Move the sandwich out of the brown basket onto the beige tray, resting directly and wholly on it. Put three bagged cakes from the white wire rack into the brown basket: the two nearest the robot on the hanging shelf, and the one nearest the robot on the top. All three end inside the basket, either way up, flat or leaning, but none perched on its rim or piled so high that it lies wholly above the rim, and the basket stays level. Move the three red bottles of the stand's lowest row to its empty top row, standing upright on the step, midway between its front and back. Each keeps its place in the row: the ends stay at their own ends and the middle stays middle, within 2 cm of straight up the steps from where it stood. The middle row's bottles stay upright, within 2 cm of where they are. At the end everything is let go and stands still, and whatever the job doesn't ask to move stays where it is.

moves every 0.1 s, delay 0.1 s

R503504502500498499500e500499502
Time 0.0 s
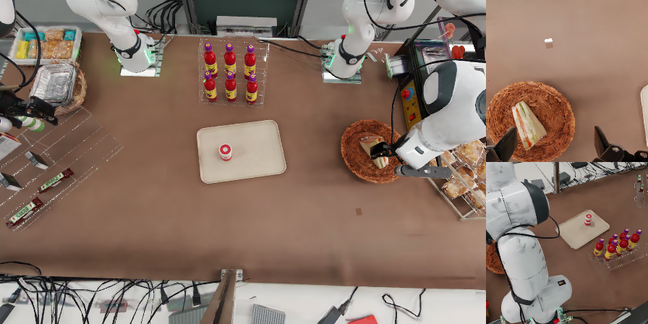C571 R616684317502600506400501507088e626600432

R512515509500493497500e502497506
R525530519500488493500e503494512
R533542529499484491500e504492519
R535548537499482490500e504491522
R534549543498482490500e504491523
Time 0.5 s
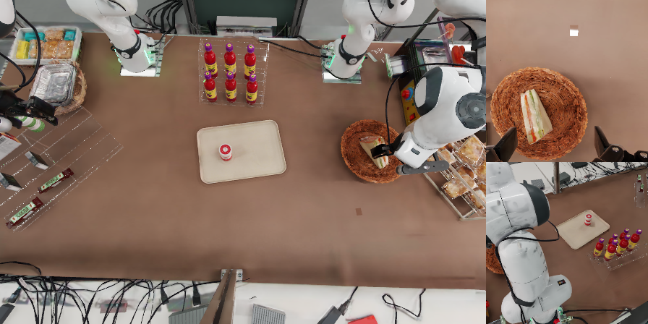C571 R625695324509599508401510490088e627598435

R531547546498483490500e504492523
R525540544497486492500e503492522
R517531537498490494500e502494518
R510517523498494497500e501496512
R504505508e501498505
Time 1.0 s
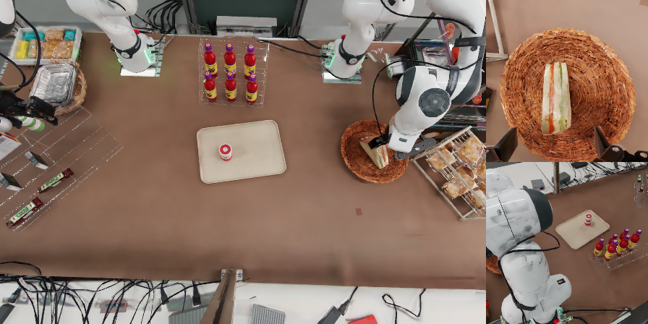C571 R639718347521597510411523462088e629595444

hold
hold
hold
hold
R503513502
R506526504500501500500
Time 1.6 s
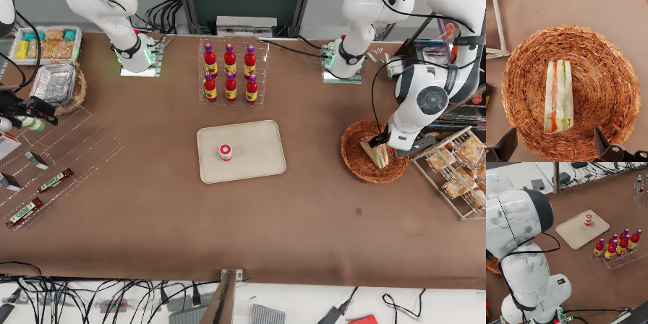C571 R640718348521597510411524461088e629594446

R508534504
R507528502
R505518500
R502510500
R502510500
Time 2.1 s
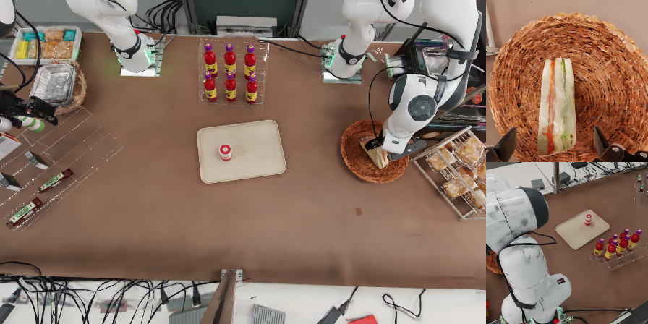C571 R643731350521597510411524462088e629596440

R503510500
R504512500
R503510500
R502507500
R502506500
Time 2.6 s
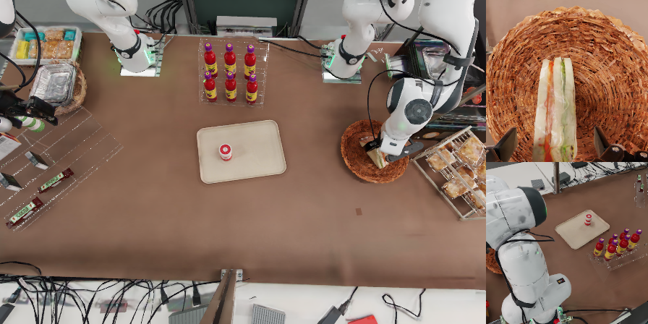C571 R644736350521597510411524462088e630597437

R502508500
R502506500
R501504499500500500460
R501502499500500500460
R501502499500500500460
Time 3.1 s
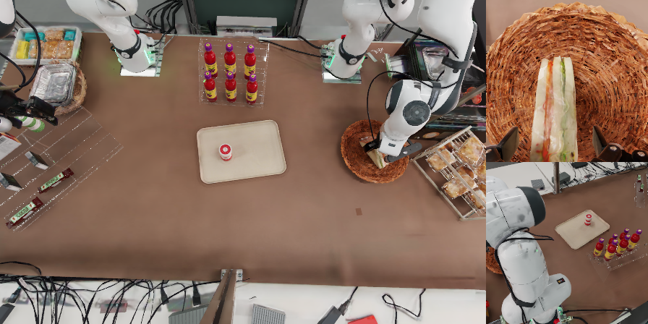C571 R644739351521597510411524462085e630598435

R501501499499500500460
R501500499499500500460
R501500500500500500460
R500500501500500500460
R500500501500500500460
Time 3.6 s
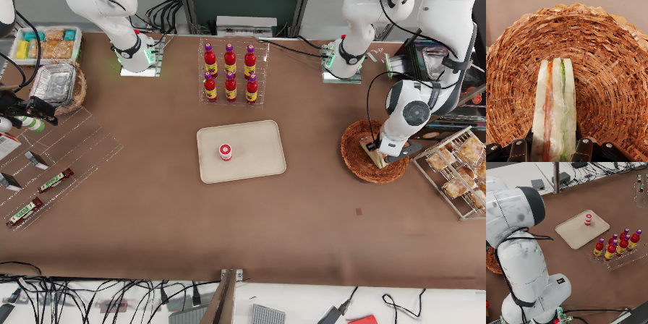C571 R644739350521597510411524462044e630598435

R500500500500500500460
R500489500500500500460
R500477500
R500460500
R498454501
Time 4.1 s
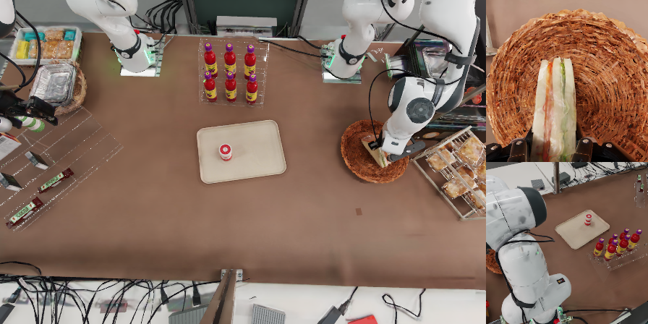C571 R645733350522597509411524461044e630597439

R498460501
R498469501
R499486500
R498496499
R498502499
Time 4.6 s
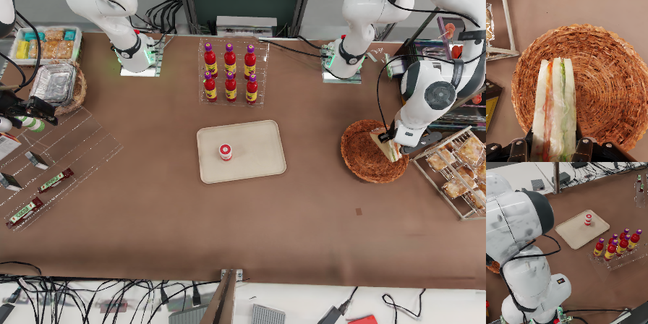C571 R645718351522597510411524461044e630594449

R498501499
R499500498
R499499499
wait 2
R493500496e499501497
R473500485500503500490e495503488
R445502472500505499490e488507476
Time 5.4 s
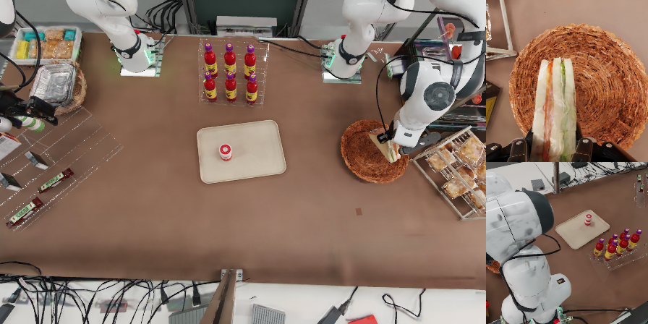C571 R642718349521597509410523462044e628594447

R415504464500506499490e480512465
R392506465500508499490e470517460
R376508474500509499490e460521462
R364512489501509499490e452525467
R358516506501509500490e445529474
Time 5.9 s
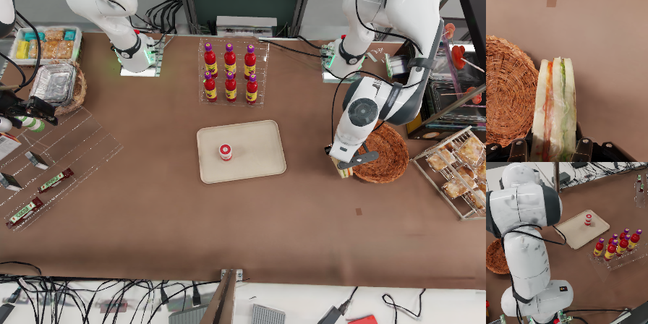C571 R590721336523597505406523477044e615602432

R363517521501509500490e443531483
R377516534500509499490e447529493
R399515539500507499490e454527500
R426512535500505499490e465521503
R460507520e479513503
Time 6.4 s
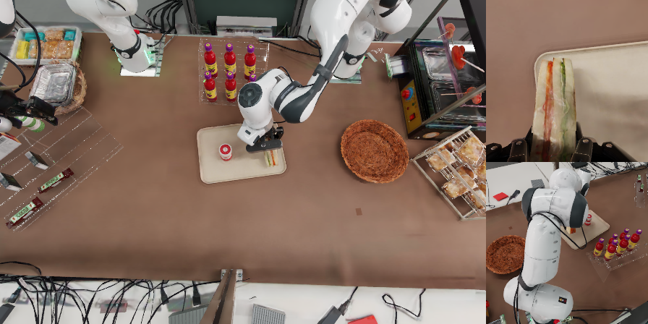C571 R525730352524597501403524493044e589615426

R488501505e493505500
R502499497
R503499498
hold
hold
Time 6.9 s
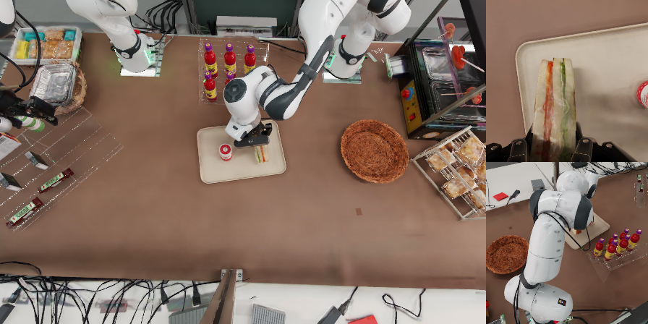C571 R518731355524597502403524494044e585618427

hold
hold
R501510500
R501518500
R500520499
R499515498
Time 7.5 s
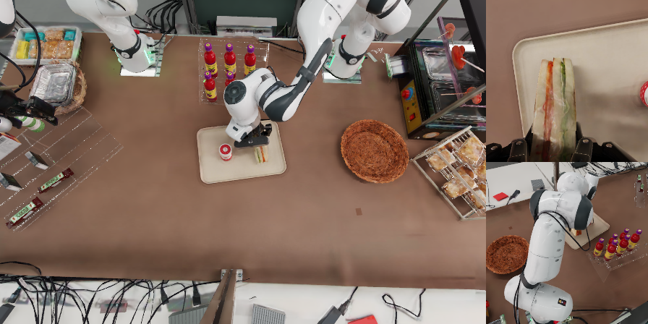C571 R519736355524597502403524494044e584619426

R499509498
R499510499
R499511499
R499509499
R500507499
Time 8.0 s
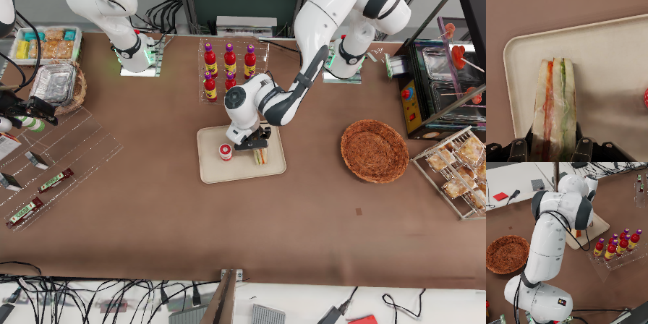C571 R518741355524597502403524494044e583621425

R500506499
R499506499
R499505498500500500526
R499504498500500500526
R499502498500500501526
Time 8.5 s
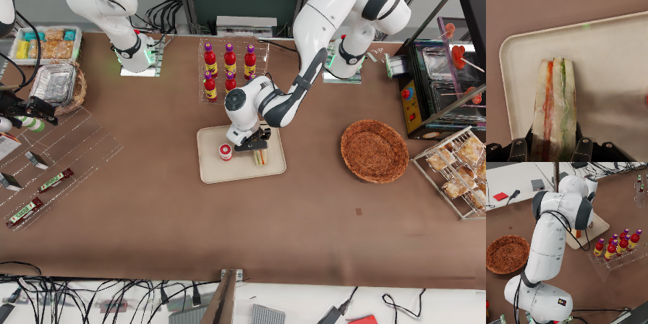C571 R519743355524597502403524494047e582622424

R499501499500501501520
R499501500500501500511
hold
hold
hold
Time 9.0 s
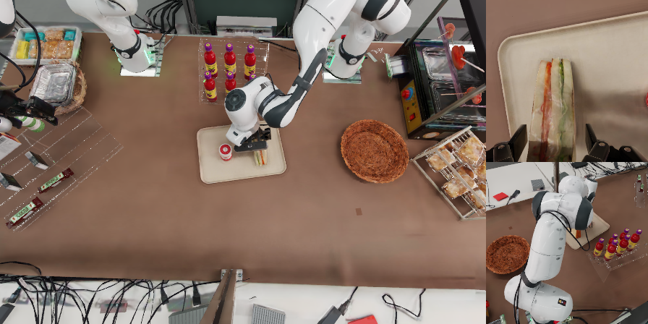C571 R518744355524597502403524494070e582622424

R497486499
R493472499
R489454500
R488448502
R488449510501500500492
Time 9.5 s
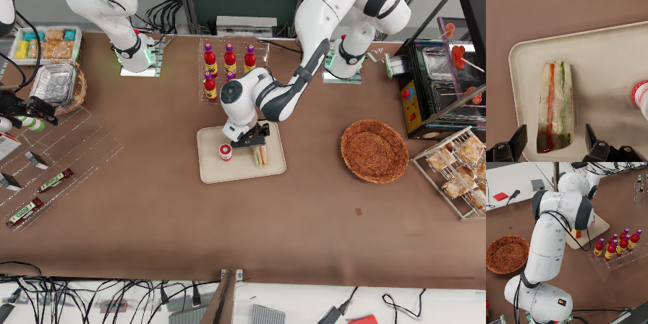C571 R515730354524597501403524494070e583620427

R489451518501500500492
R493463528500501502494
R496474531500502505500
R501488533501503505500
R502492532500503505500
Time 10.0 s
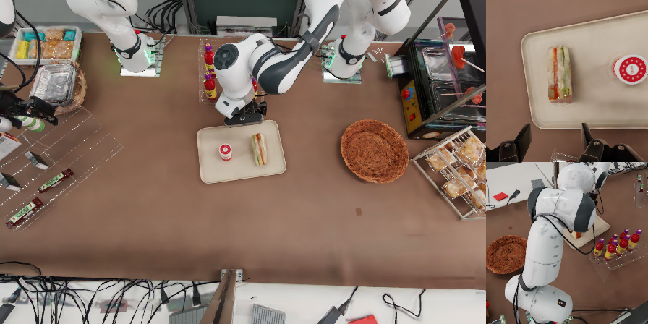C571 R511710365521598501402521496062e588611434

R501494533500502504500
R501495534500502504500
R503495533500502504500
R502495533500502504500
R502495534500502504500
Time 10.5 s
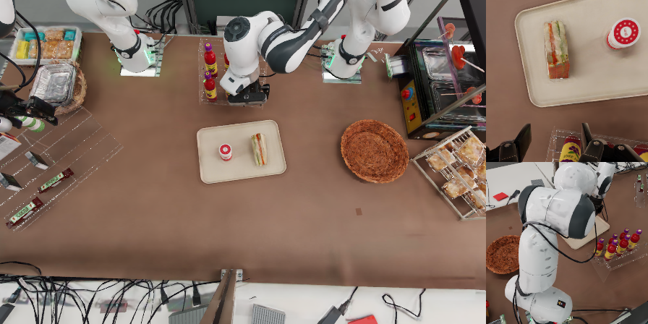C571 R512707382514599500401514501062e597602444

R502495534500502504500
R502495533500502505500
R503495533500502504500
R502495533500502504500
R501495533501502504500
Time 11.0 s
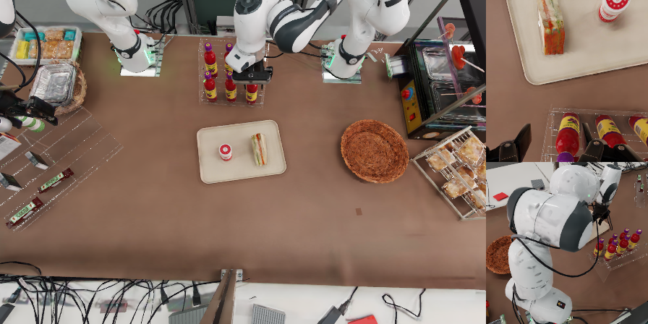C571 R513704399508600500400508505062e606596453

R501497520501501503500
R502497516500500502500
R500498516500501502500
R500498522
R502497514500501502500
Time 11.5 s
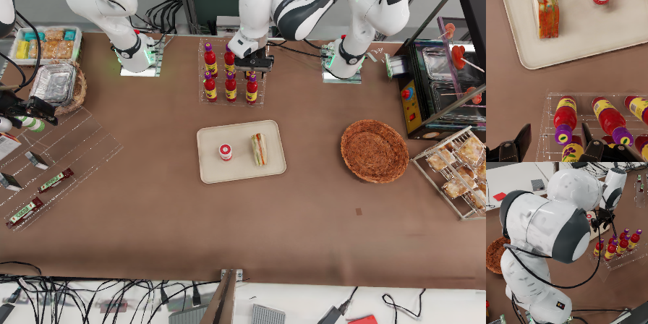C571 R513702410504600500400504507062e612594459

R501499509
R500499509500500502500
R500499511
R501498509500501502500
R501499508
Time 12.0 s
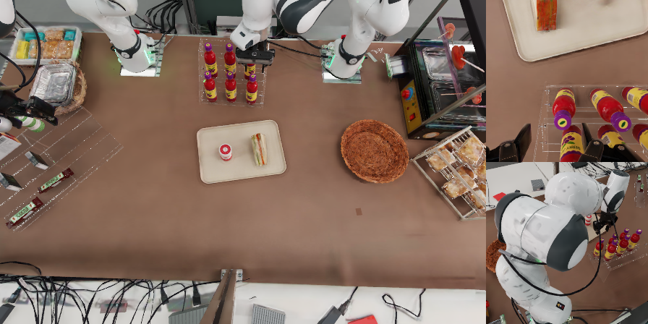C571 R513701414502600500400502508062e615593462

R500499508
R500499509
R500499506
R501500503
hold
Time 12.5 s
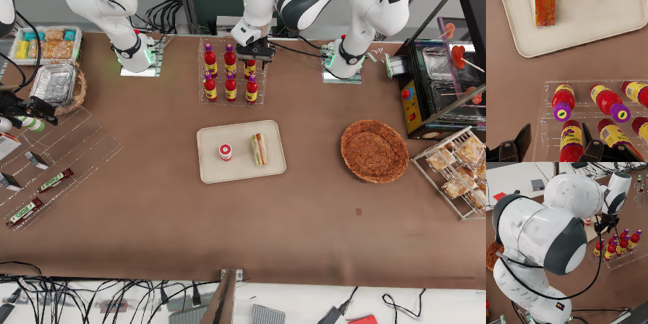C571 R514700418501600500400501509062e617593463

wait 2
R499511501
R497523500
R496530499
R496526499
R498518499
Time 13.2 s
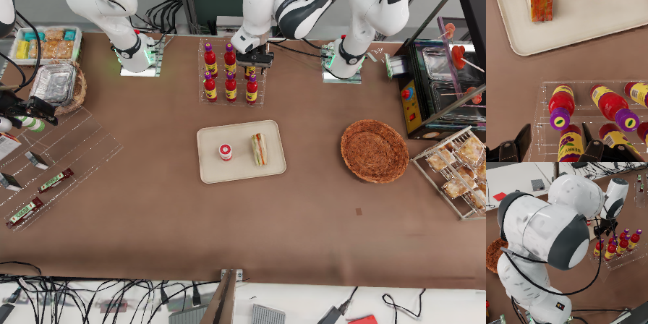C571 R513709418501600500400500508062e613593461

R499509500
R498510500
R499509499
R499511500
R499510500
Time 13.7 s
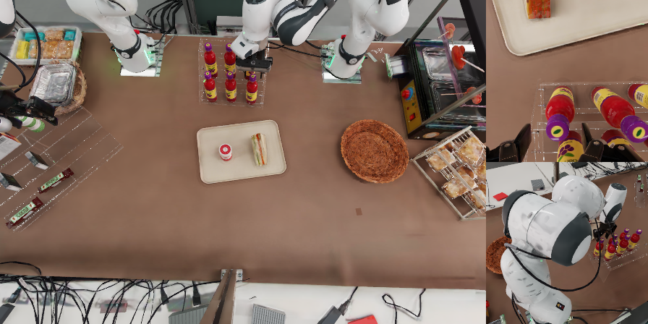C571 R513715418500600500400500508062e611594460

R499508499
R499508499
R499506499
R499505500500500501460
R500504500500500501460
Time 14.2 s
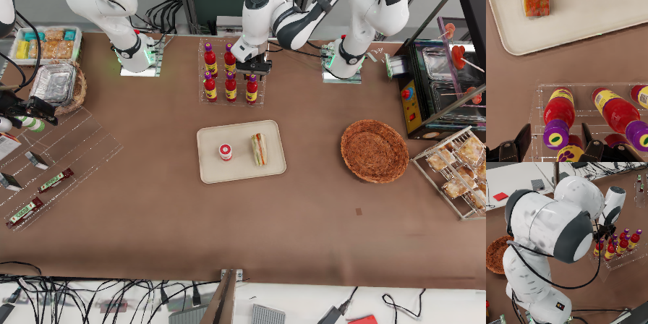C571 R513718418500600500400500508060e609595458

R500503500500500500460
R500501500500500500460
R499500499500500500460
R500501500500500500468
R500501500500501500471
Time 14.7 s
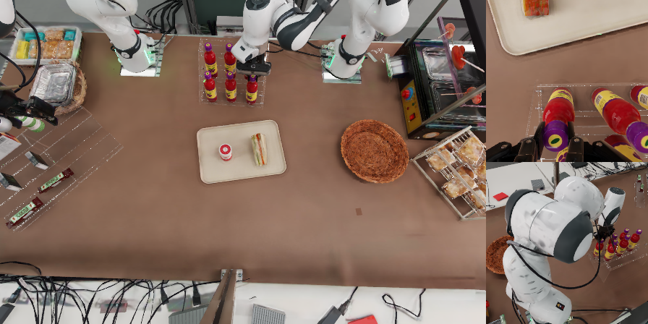C571 R513719418500600500400500508029e609594459

R500501500500501500471
R500486500500500500471
R500471500
R500449500
R501441500
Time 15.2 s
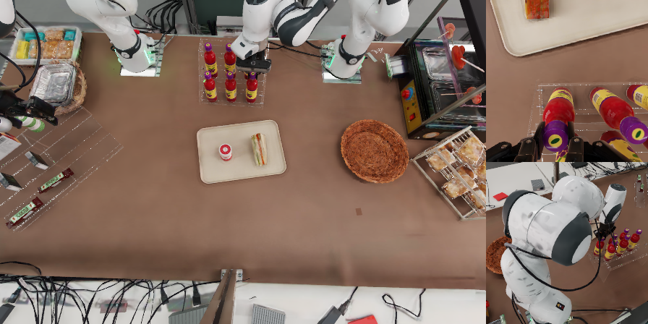C571 R512715418500600500400500508029e611594460

R501441500
R500444500
R500444501
R500442501
R501442501
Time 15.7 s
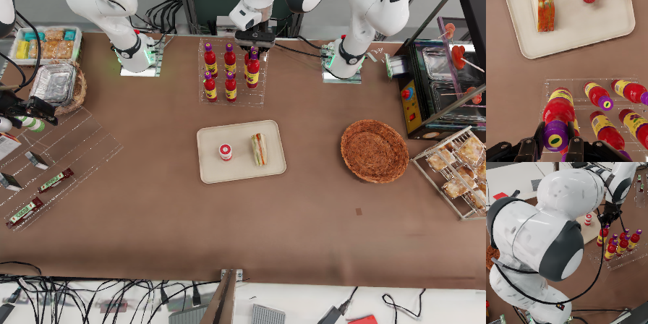C571 R512685418499600500400500508029e620592465

R501442501
R501443504
R501444508
R502455519
R502465529
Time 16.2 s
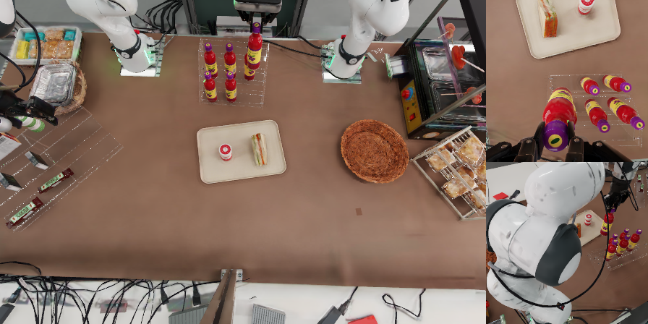C571 R513654420500600500400500509029e622592467

R502481535
R503489533
R504496533
R504498534
R504500535
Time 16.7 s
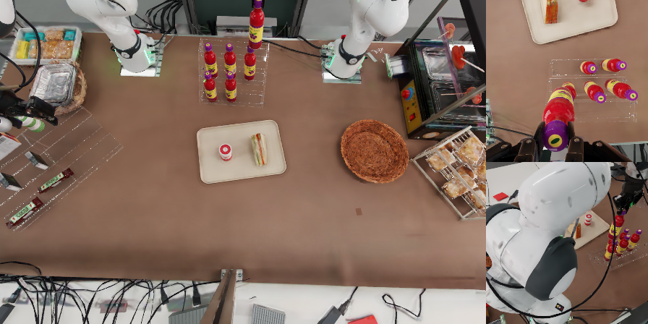C571 R514647436500600500400500509029e626592471

R504503533
R503510530
R502516528
R501524521
R501528514
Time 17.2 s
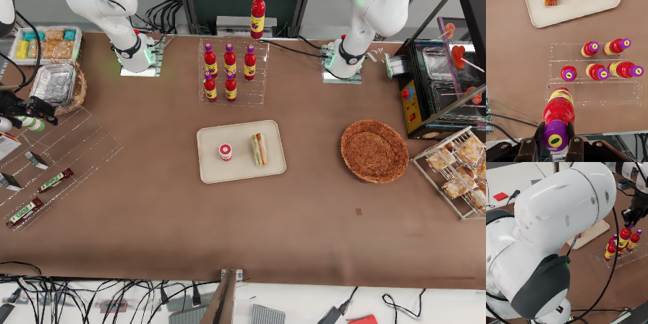C571 R515651451500600500400500509029e631592475

R501518506
R501515503
R500513501
R500519502
R499513502
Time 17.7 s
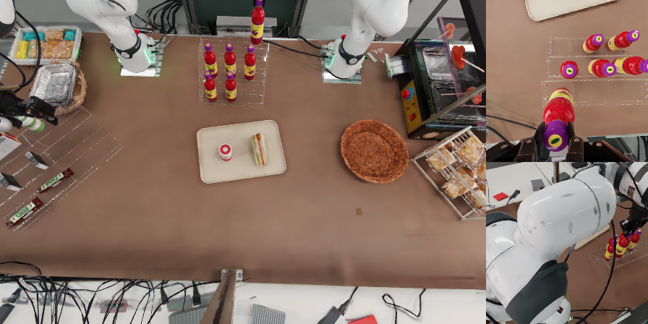C571 R516663454500600500400500508029e633592476

R499507501
R500505501
R500508501
R500507501
R499505501
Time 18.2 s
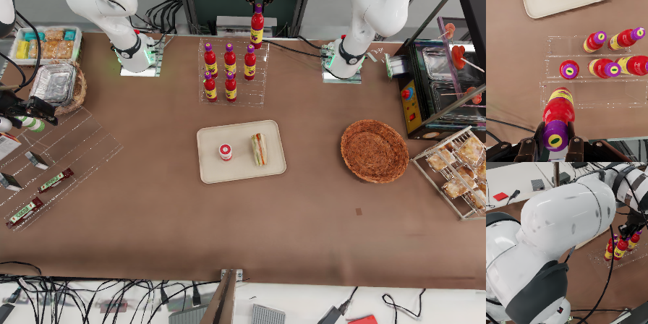C571 R516668454500600500400500508029e633592476

R499505501
R499506501
R499504501
hold
R499498501
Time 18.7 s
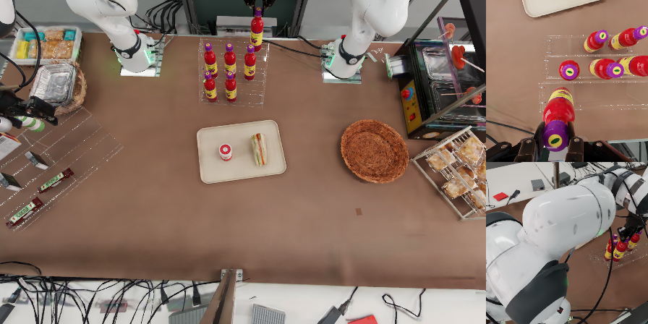C571 R516672454500600500400500508029e633592476

R500498501
R500498501
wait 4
R500509501
R501515502
R500516501
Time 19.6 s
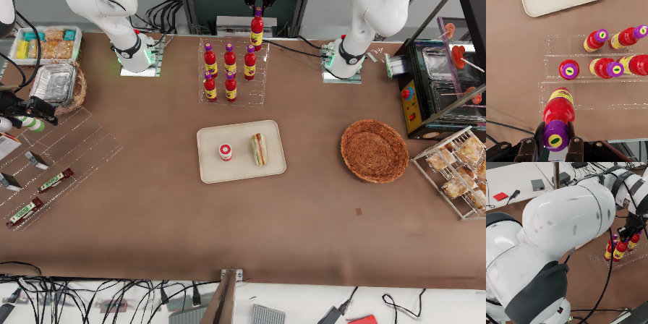C571 R516673455500600500400500509029e633592477

R498512500
R498509500
R499510500
R499509500
R499507500
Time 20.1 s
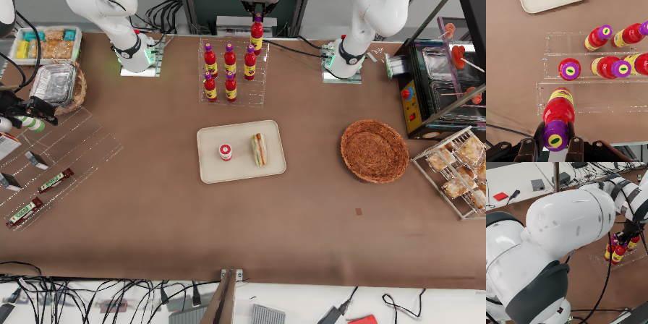C571 R516679455500600500400500509029e633592476

R499505500
R498505500
R498504500
R498504500500500500533
R499504500500500500533
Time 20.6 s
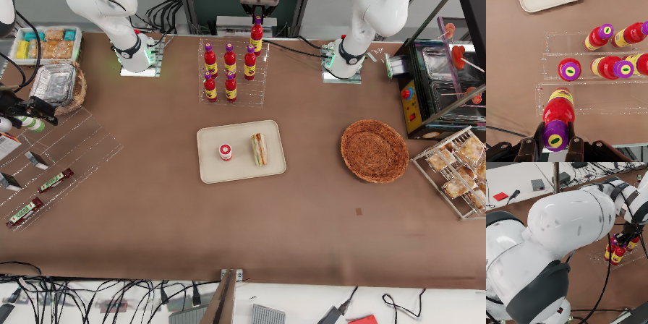C571 R516681455500600500400500509029e632592476

R499503500500500500533
R499502500500500500525
R499502500500500500516
R499502500500500500508
hold
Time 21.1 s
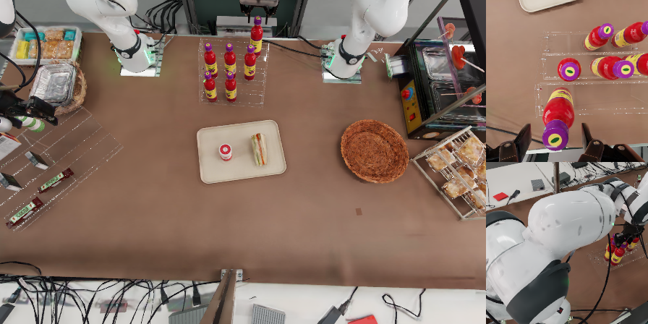C571 R516681455500600500400500509062e632592476

hold
hold
R499498488
R498497476
R494497467
R491499469
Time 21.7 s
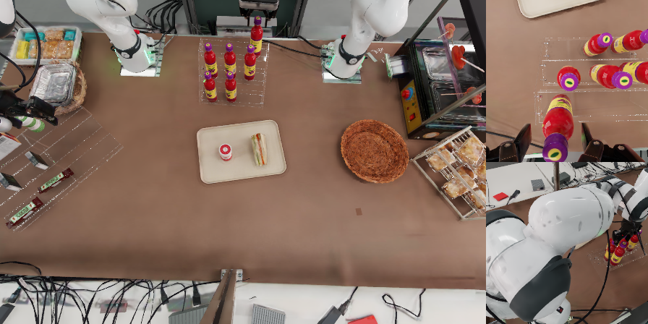C571 R515681449499600500400499508062e630592475

R484501474
R479503476
R475505477
R475505478
R476504478
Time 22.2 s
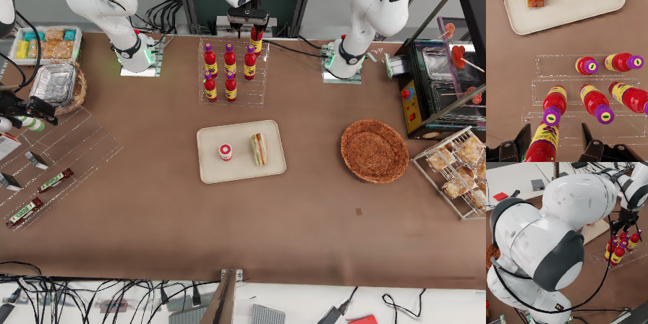C571 R505683436500600500400499509062e619592468

R476504479
R476507479
R476509479
R480516480
R483520483
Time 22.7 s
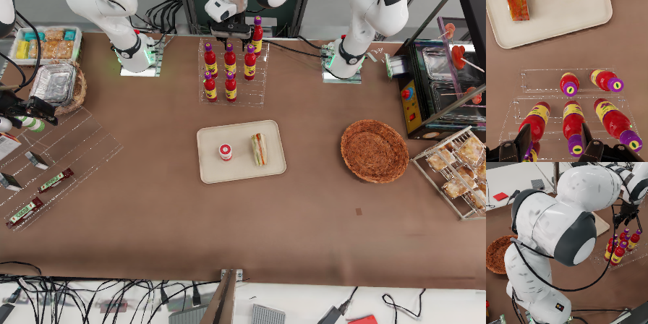C571 R493687426500600500400500509062e607595459

R491514490
R495512494
R498513496
R497519495
R498514495
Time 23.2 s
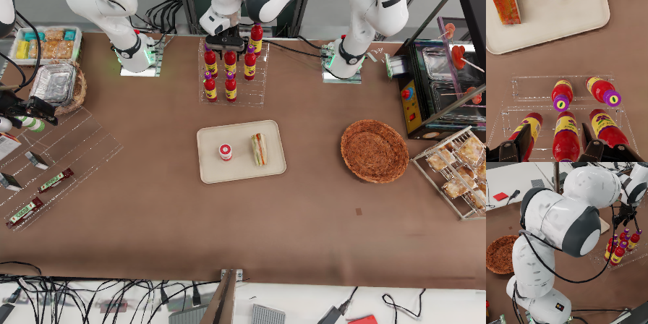C571 R489694422500600500400500509062e601598456

R500508496
R501506498
R501509499
R500508498
R500507498
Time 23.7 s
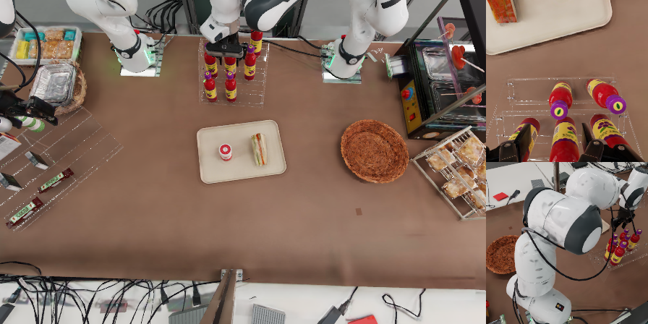C571 R489701421500600501400500509062e599599454

R500507498
R500508498
R500505498
R501501498
R501499498
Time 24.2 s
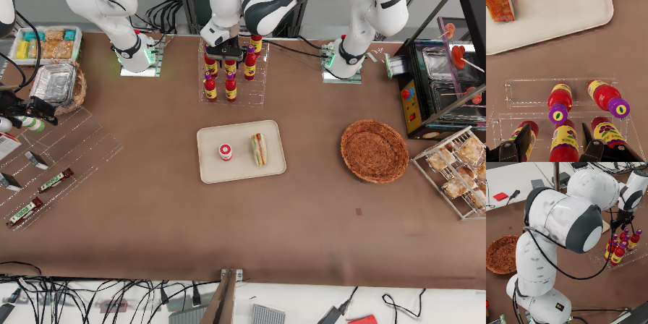C571 R488704421500600501400500509062e598599454

R501499498
R501499498
hold
R500508499
R500518499
R499525499
R499522499
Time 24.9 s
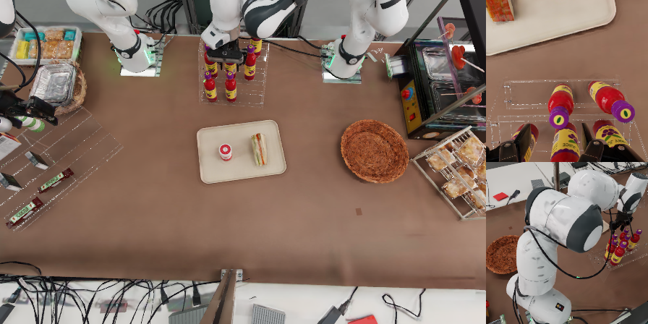C571 R489708421500600500400500509062e597600453

R500515499
R500507499
R499507499
R499508500
R499510500
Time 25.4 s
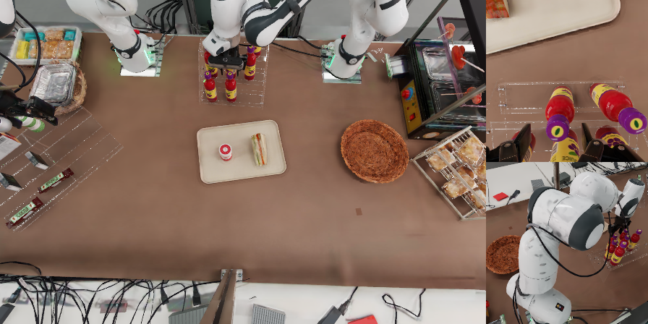C571 R489714420500600500400500509062e595601452

R499509500
R500508499
R500506499
R500506499500500500460
R499504500500500500460
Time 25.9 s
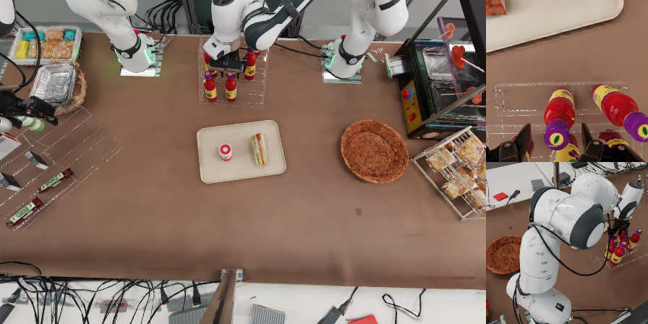C571 R489718420500600500400500509060e593602451

R499503500500500500460
R499502500500500500460
R500501499500500500460
R500501500500500500468
R500501500500500500471
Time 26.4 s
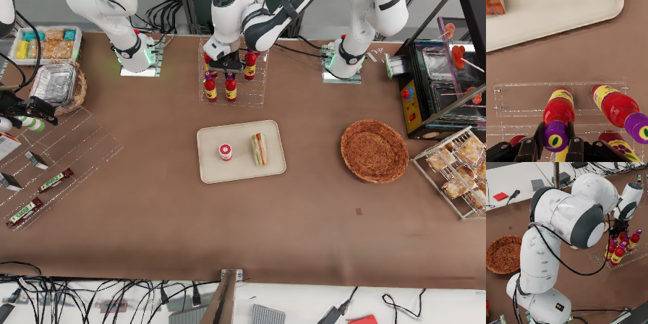C571 R489719421500600500400500509029e593602451

R500501500500500500471
R500486500500500500471
R500471500
R500450500
R501441501
R500442502
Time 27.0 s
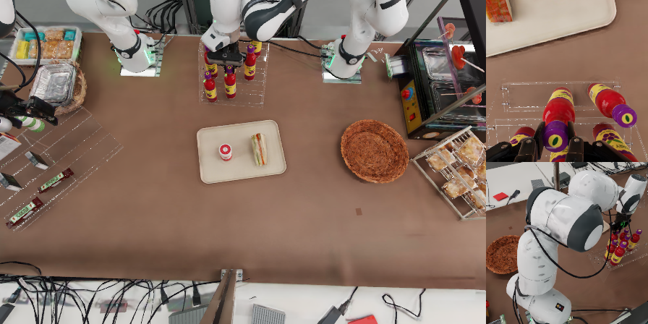C571 R488706420499600500400500509029e597600453

R500444502
R500444502
R501443501
R501443501
R501444501
